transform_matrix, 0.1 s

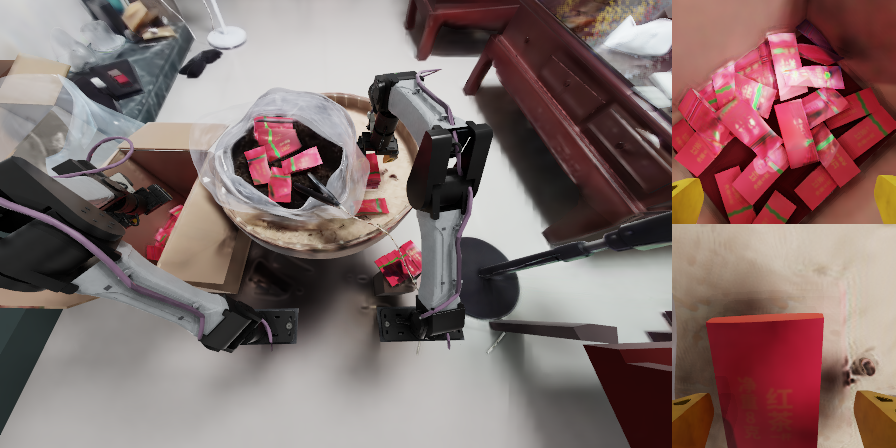R 490 -127 486, 8 2 -100, 2 -100 -2, 70. L 342 594 439, 37 38 -85, 71 -70 0, 85. Camera 33 12 990, 41 -2 -91, -2 -100 1
right matrix: 0.996 0.022 0.081 0.490 0.020 -1.000 0.024 -0.127 0.082 -0.023 -0.996 0.486; gripper: 0.070
left matrix: 0.596 0.714 0.368 0.342 0.604 -0.700 0.381 0.594 0.529 -0.005 -0.849 0.439; gripper: 0.085

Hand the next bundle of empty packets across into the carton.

right matrix: 0.996 0.026 0.087 0.495 0.027 -1.000 -0.011 -0.121 0.086 0.013 -0.996 0.472
left matrix: 0.610 0.677 0.412 0.334 0.563 -0.736 0.375 0.585 0.557 0.003 -0.830 0.488
